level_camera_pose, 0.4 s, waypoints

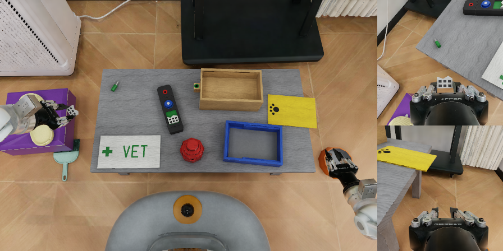R 525 963 249, -1 53 85, 98 -14 10, 26. L -394 820 346, 23 85 47, 58 27 -77, 35. Camera 1198, 0 94 34, 100 0 0
R631741312499553585598486510026 L401705337523585547558527423035

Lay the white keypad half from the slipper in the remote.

R633744311501555584599487507025 L403704337524585547554528421000
